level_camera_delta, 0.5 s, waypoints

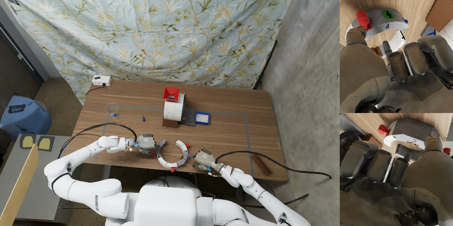R 150 1240 434, -36 90 22, 51 39 -77, 40, tips -39 -148 235, -35 -198 235, -9 -152 134, 12 -153 130, 32 -157 124. L -84 1248 509, 25 95 16, 84 -30 46, 39, tips -57 144 228, -55 194 229, -23 155 127, -2 156 126, 18 164 119. Camera 1329, 1 84 54, 100 -1 0

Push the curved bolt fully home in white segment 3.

R460495505520461487503t500499500i500500500m500500500 L488506498469476481498t500501500i500500500m500500500
